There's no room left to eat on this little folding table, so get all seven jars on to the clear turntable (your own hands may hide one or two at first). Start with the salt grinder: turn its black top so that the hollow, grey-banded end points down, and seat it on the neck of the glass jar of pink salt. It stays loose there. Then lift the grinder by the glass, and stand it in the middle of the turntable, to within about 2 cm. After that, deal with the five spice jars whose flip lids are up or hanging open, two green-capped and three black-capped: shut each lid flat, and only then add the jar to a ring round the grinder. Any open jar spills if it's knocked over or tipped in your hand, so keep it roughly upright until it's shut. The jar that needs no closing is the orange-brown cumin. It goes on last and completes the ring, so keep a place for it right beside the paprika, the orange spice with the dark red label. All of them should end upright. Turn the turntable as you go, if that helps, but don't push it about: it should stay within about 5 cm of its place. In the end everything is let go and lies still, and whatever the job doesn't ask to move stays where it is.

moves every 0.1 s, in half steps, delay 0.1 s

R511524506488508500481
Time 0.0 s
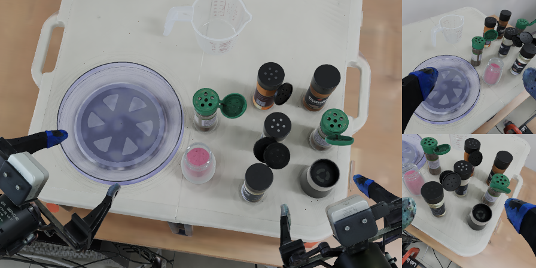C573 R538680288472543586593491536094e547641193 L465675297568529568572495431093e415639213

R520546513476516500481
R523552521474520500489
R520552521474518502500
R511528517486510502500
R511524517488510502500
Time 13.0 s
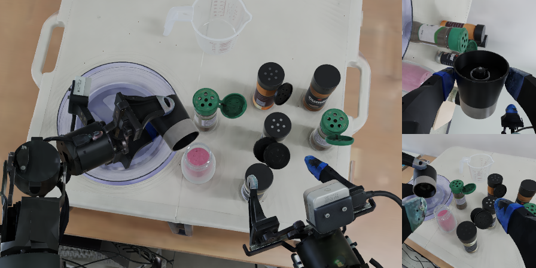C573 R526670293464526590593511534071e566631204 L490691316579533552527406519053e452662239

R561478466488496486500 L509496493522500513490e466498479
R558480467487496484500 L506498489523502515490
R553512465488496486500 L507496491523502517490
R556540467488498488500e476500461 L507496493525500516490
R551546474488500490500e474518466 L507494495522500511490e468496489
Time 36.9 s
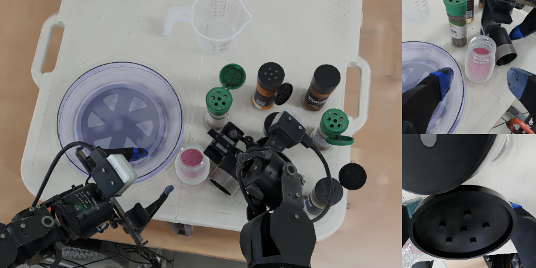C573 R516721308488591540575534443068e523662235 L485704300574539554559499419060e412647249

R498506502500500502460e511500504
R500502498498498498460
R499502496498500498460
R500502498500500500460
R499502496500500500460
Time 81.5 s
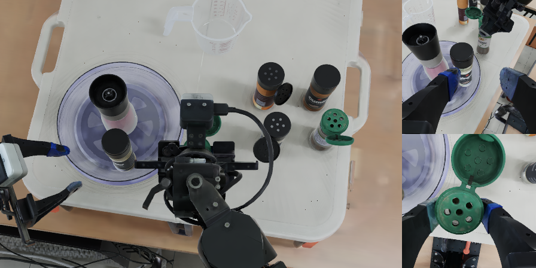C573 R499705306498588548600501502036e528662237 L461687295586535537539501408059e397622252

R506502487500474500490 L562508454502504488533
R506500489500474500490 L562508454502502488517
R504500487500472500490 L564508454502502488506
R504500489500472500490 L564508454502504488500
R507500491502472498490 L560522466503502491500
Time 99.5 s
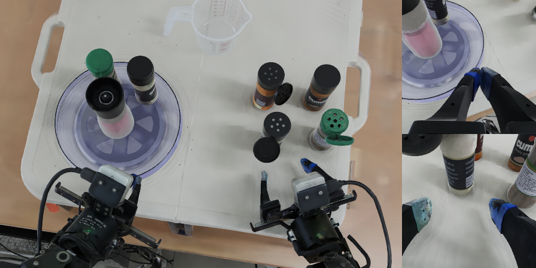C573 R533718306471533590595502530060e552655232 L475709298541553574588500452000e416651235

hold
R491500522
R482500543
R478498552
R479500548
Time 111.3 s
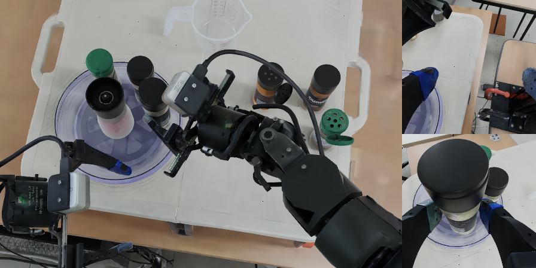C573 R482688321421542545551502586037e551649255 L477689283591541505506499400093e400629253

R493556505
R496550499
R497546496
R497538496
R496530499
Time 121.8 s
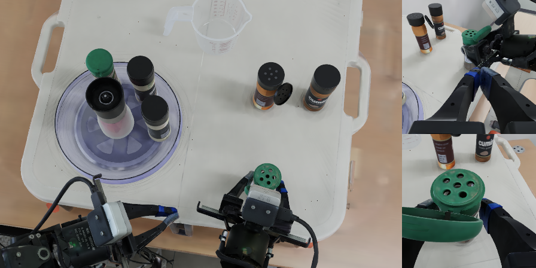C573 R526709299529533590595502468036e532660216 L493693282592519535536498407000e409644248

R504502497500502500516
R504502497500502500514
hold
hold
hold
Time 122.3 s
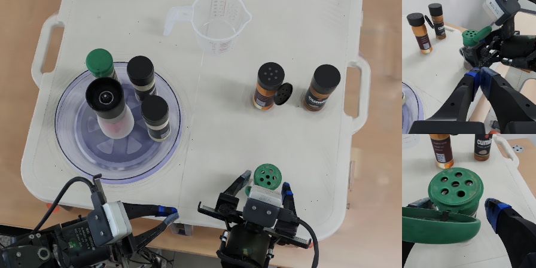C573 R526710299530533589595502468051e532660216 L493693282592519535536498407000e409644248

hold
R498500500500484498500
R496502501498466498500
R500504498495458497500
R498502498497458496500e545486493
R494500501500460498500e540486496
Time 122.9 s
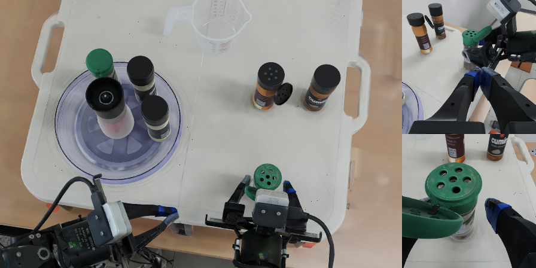C573 R525711299506535594600501494051e541657215 L493693282592519535536498407000e409645248

R502500500498464498500
R504500499497464496500 L524518500
R499498504499466496500 L545534501
R497498505499472496500 L551534500
R499500504500478498500 L540534500500498502500
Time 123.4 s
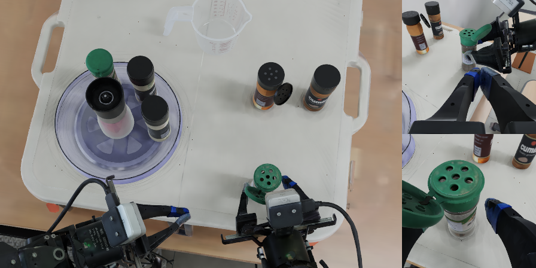C573 R524711298479536591598501522051e549654216 L499698282592518536536498407000e414649248

R500500502500482498500 L532530499
R498500502500484498500 L528524498
R498498502500486498500 L522520499
R498500502500488498500 L518516499
R500500502502490498500 L516512498
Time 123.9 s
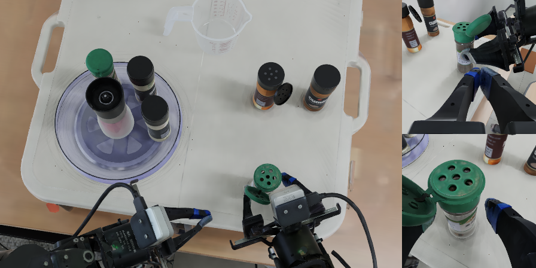C573 R524711298469537587594501534051e553653218 L505703283591520537538499407000e421654249

R500500502502492498500 L514510498
R500500502500494498500 L512508498
R496500503500480498500 L508504497
R494500501498464498500 L504500497
R503500504499460496500 L504500497
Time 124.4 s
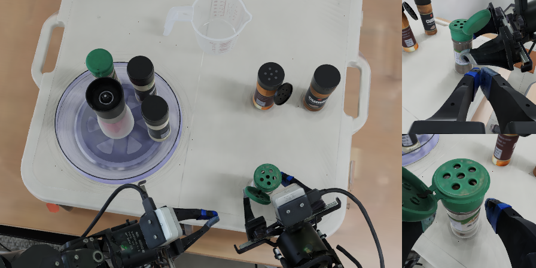C573 R523711298458538583590502544051e555652221 L507705283591520537538499407000e423655249

R505500505499460496500 L504500497
R503502504499460496500 L504498497
R503502504499462496500
R503502504499462494500
R505502505499460494500
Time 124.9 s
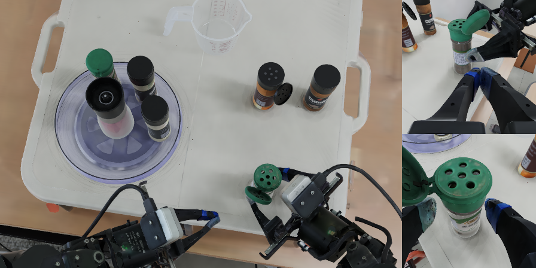C573 R522712297432539563568502573051e559650230 L507705283591520537537499407000e423655249

R505500507499460496500
R503500508499462496500
R499502506498462498500
R501502506497460496500
R504502510499478496460
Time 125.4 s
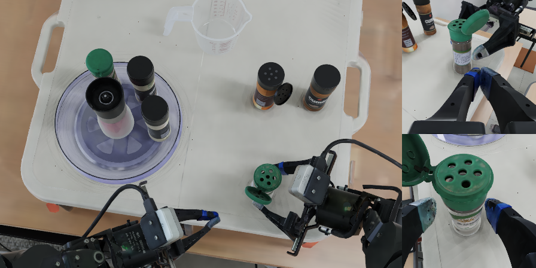C573 R522713296415541534539503592051e558649244 L507705283591520536537499407000e423655249

R504498514501494496460
R503500504502498498462
R500500500500498500465
R500500500500498498465
R500502500500498498465
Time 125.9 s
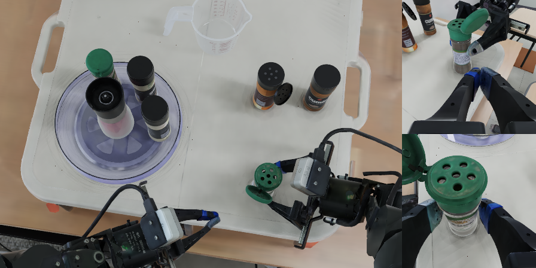C573 R522713298414541529533502594036e555649249 L507705283591520536537499407000e423655249

hold
hold
hold
hold
L524500510
L549498519
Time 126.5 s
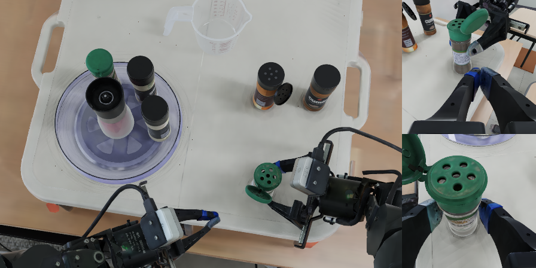C573 R522713298414542529532502595036e555649250 L508705283591520536537499407000e425656250

L562494523
L554498522
L531486515
L515472508
L510464513
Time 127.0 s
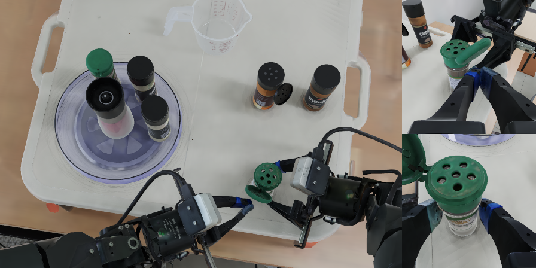C573 R522713298414542529532502595036e555649250 L520702287591520536537499407000e432658252

L509464521
L511470531
L514476536
L516490540
L518498540
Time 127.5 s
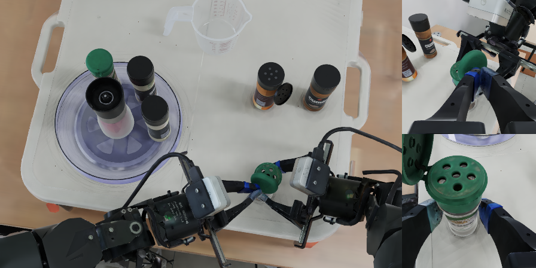C573 R522713298414542529532502595036e555649250 L523696293591519535536500407000e432658255

L518508536e530506508
L517512530
L511516519
L504520510
L499514504
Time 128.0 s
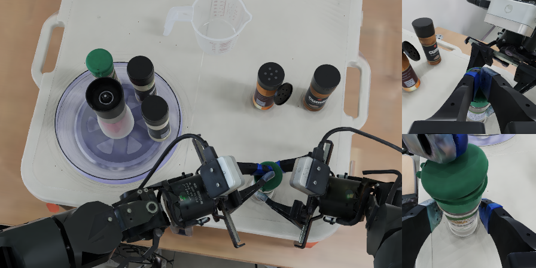C573 R522713298414542529532502595036e555649250 L526699298591519536537499407000e437659257

L498506500
L500484500
L500466500
L466442487
L428434477
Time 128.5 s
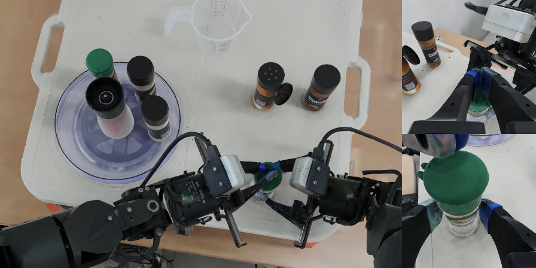C573 R522713298414542529532502595036e555649250 L526695298591519535536500407000e436658257

L444460480
L485482492
L502496500
hold
hold
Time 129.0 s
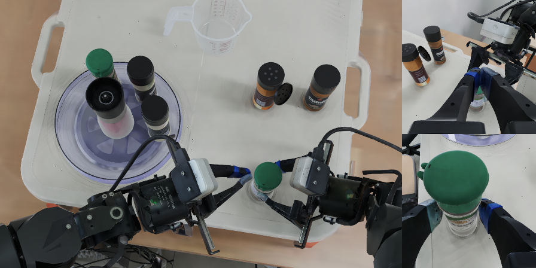C573 R522713298414542529532502595036e555649250 L518689295591520536536500407000e425655255

hold
hold
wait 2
L474496514496492503500
L445492527493486505500
L429492535495484509500
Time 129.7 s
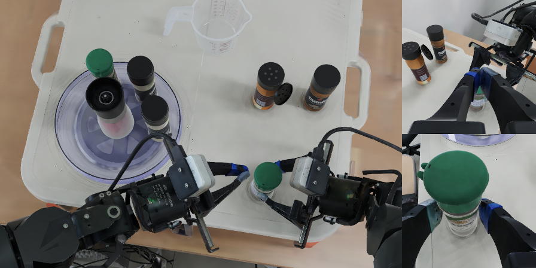C573 R522713298414542529532502595036e556649249 L513688297589522540541497409000e423654254

L457496521499490506500
R477484506500510500490 L460494518497490505500
R451470512500520500490 L449492522495486505500
R432456507503520504490 L433492535497484509500
R450460506503514508490 L457494521497490507500
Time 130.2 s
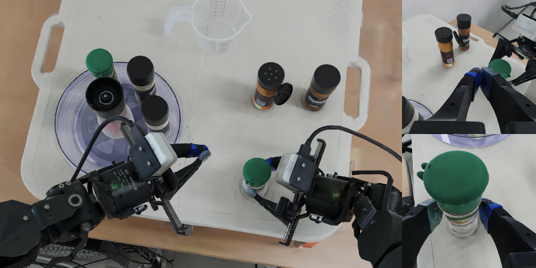C573 R517711299418546535540502592036e559649243 L501687303583527548551496414000e416650253

R453458509503516508490e515490481 L457494521497490505500
R450460516503522504490e513492482 L445492525495486505500
R431452509503518506490 L432492533495484509500
R448462506503512508490 L457494521499490506500
R451460512503514508490 L457494521499490506500e484486490
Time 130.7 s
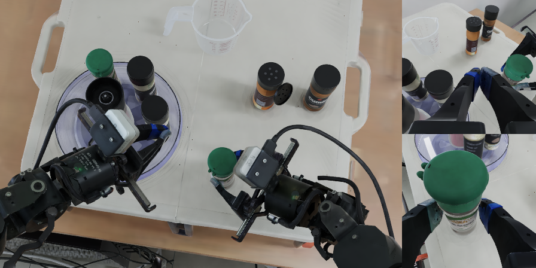C573 R504703301424545547553501585036e560649236 L488685310576533556561495421000e409644252

R446458519503522504490 L447494524495488505500
R428446517503524508490 L434490533495484507500
R449458510504514510490 L457494521497490507500
R453460511503514508490 L456494519497490507500
R450460518501522504490 L445494525495486507500
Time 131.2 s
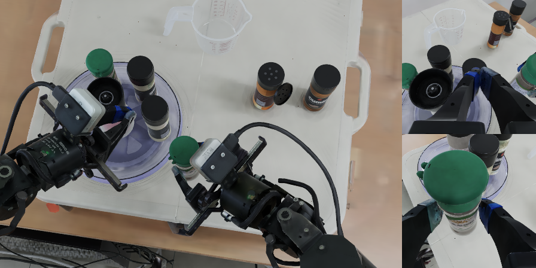C573 R493697304433545558566500575036e556652234 L476684315568539562569495428000e405639250

R428444515503522508490 L432492533497484509500
R449458510503514508490 L457494521499490504500
R451464508503514508490 L455496521497490507500
R445466513503522504490 L444496527495486507500
R423452512503522508490 L429492535495484509500
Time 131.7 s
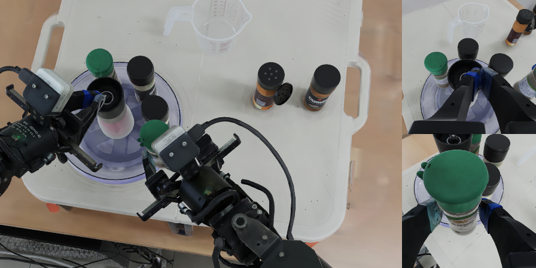C573 R480689308446545571580499561036e547657234 L462682322558544568578495437000e401633250

R444464507501512508490 L453496522497490507500
R464504504501508506490 L453496522497490507500
R477540508502512502490 L441498525493486507500
R468558503498510502490 L426496534494484511500
R478564499498506502490 L442520529497486509500e504510497
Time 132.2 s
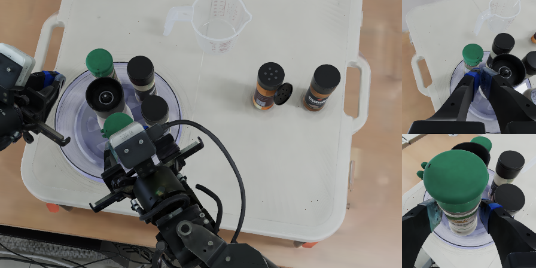C573 R471691310452543576585501553036e536661236 L450681327549550572584496446000e399629251

R492568501 L457542523499490506500e514532498
R500574500 L468558515496492503500
R500548500 L477540510496494503500
R500520502 L491544506
R499500506 L498560502
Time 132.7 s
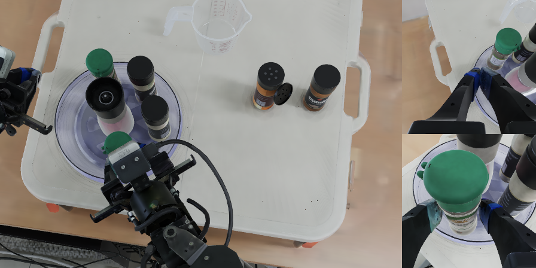C573 R469707309454545576585500552036e529662236 L440690332541553574588498453000e402634251

R499502506 L499574496
R501500506 L497550496
R501498506 L498536502
R501496508 L501534504
R501498508 L500536500
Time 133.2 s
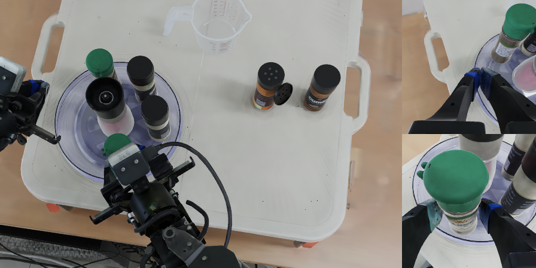C573 R469708308453544576585501552036e529662236 L440702332541553574588498453000e407641252

R501496508e506498513 L502530498
R501498508e508498513 L498522500
R501496506 L500518500
R503498506 L500516500
R503498504 L502516500
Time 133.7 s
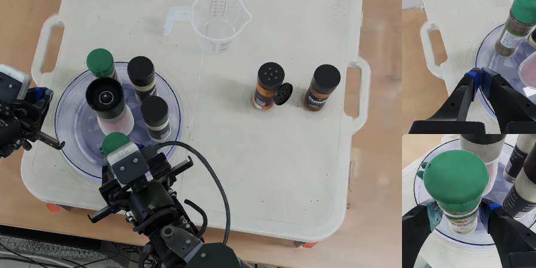C573 R468708309453543577585502552036e529662238 L440709332540554574588498453000e410645253

R503500504 L502516500
R503500504 L502516500
R505500503 L502510502
R505500503
R503500504
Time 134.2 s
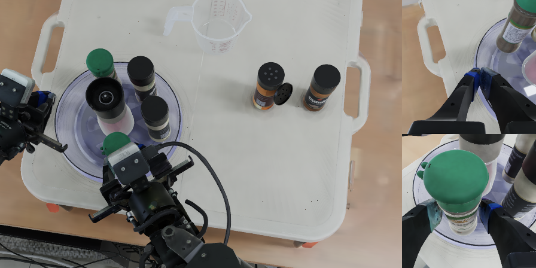C573 R468708309453543577586502552036e529662238 L440712332540554574589498454000e412646254

hold
hold
hold
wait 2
R502500500500500500518
R502500500500500500518
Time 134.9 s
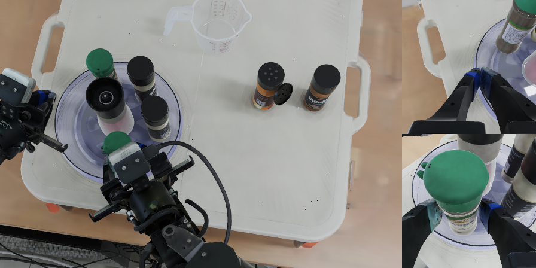C573 R469708309453542577586502551037e529662238 L440712332540554574588499453000e412646254

R500498500500500500515
hold
hold
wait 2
R509490482 L496518488
R521480466 L494534477
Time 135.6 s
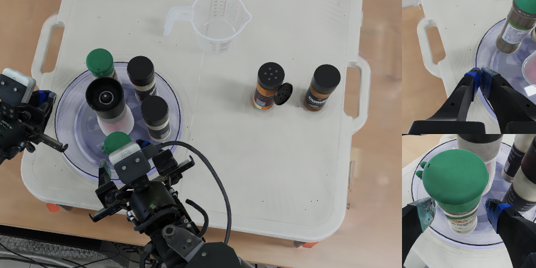C573 R470707309454543578586501551052e531662237 L440712332541552575588499453000e413647255

R523478452 L495546479
R522480448 L498546488
R511458466498498502508 L498528498
R501438484498498500508 L498512502
R495420497 L497512494
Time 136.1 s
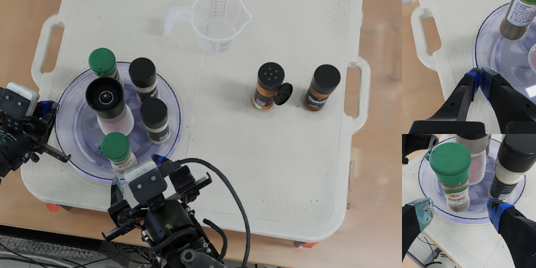C573 R475699301454544577586501550059e539660231 L440719331541551575588499453000e416650255

R515428504502504502500 L496512485
R540440512502510502500 L494512475
R545454515502512500500 L495512470
R554482520500514500500e511496480 L497512466
R562508521498518500500e506496475 L496512464
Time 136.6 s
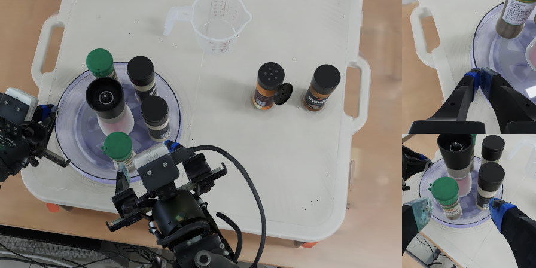C573 R481686303458544580589502545060e545659230 L440719328541551576588499453000e416649254

R572524519496520499500 L496512462
R572526517496520499500 L500512460
R574524521498520498500 L501512455
R572526519498520498500 L503512455
R572528517496520499500 L505512455
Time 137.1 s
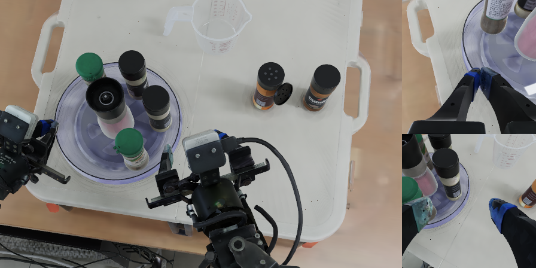C573 R500691309474545585596502528060e547657226 L441719321541551576588499453000e413648249

R572526517496520499500e498500486 L509512454
R574524519498520498500e496500486 L511512452
R572528519496520499500 L515512453494500503500
R568528518496518501500 L517512455494500503500
R566526520498518500500 L519512454494502501500
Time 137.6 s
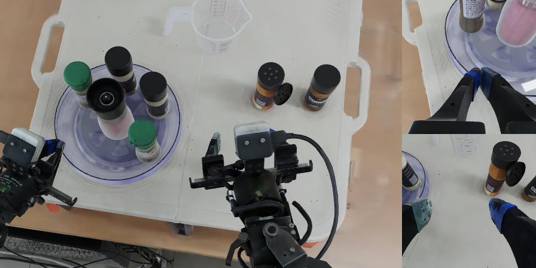C573 R517697314489548587599502512060e547657225 L444719313540550576588500453000e411647244

R555538528498516498500 L525512456494502501500
R542550534500512498500 L530512457494500503500
R532554535500510500500 L532512457492500501500
R520558535498506502500 L536512460492502499500
R508562537 L537512464494502501500
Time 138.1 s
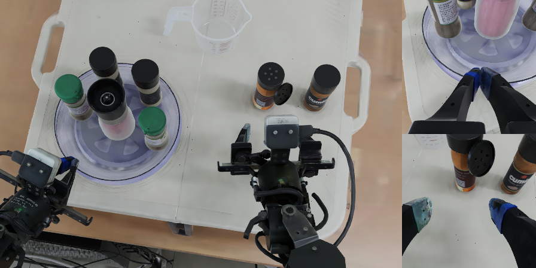C573 R528710321498549587600501502060e544659231 L451719306541551576588500453000e412648240

R500564536 L537512466494500501500
R499540522 L546512469492500501500
R497514509 L552512472492500501500
R494498503 L557512477492500501500e528520483
R494498501 L556512481494502501500e530522487
